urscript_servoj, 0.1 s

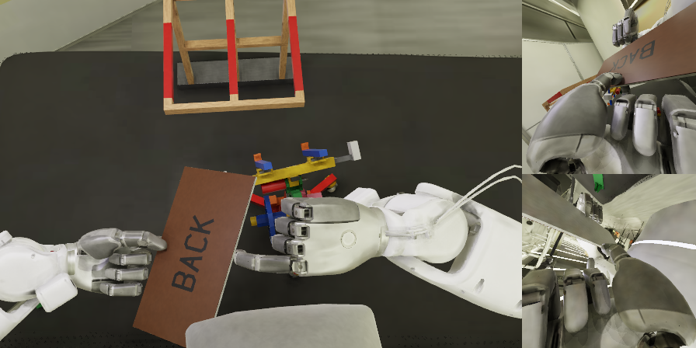R joints 80 -55 6 119 -112 -31 31, 285 50 349, 0 86 -51, -8 -51 -86, 27, tips -49 -73 197, -46 -107 197, -28 -73 100, -8 -77 94, 10 -85 84. L joints 135 -87 -70 115 44 30 -37, 313 171 274, 0 -88 48, -9 -48 -87, 3, tips -42 87 188, -43 97 186, -28 77 99, -7 79 94, 11 85 83. Camera 170 35 1015, 32 1 -95, 2 -100 0
servoj([1.4032, -0.9520, 0.0996, 2.0855, -1.9544, -0.5324, 0.5384]) # right
rq_move(183) # right
set_thumb([-0.049, -0.073, 0.197]) # right
set_index([-0.046, -0.107, 0.197]) # right
set_middle([-0.028, -0.073, 0.100]) # right
set_ring([-0.008, -0.077, 0.094]) # right
set_little([0.010, -0.085, 0.084]) # right
servoj([2.3628, -1.5116, -1.2187, 2.0001, 0.7635, 0.5223, -0.6522]) # left
rq_move(247) # left
set_thumb([-0.042, 0.087, 0.188]) # left
set_index([-0.043, 0.097, 0.186]) # left
set_middle([-0.028, 0.077, 0.099]) # left
set_ring([-0.007, 0.079, 0.094]) # left
set_little([0.011, 0.085, 0.083]) # left

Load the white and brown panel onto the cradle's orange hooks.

servoj([1.4072, -0.9485, 0.1011, 2.0908, -1.9617, -0.5330, 0.5358]) # right
rq_move(187) # right
set_thumb([-0.049, -0.072, 0.197]) # right
set_index([-0.046, -0.106, 0.197]) # right
set_middle([-0.028, -0.073, 0.099]) # right
servoj([2.3627, -1.5206, -1.2180, 2.0125, 0.7699, 0.5158, -0.6406]) # left
rq_move(255) # left
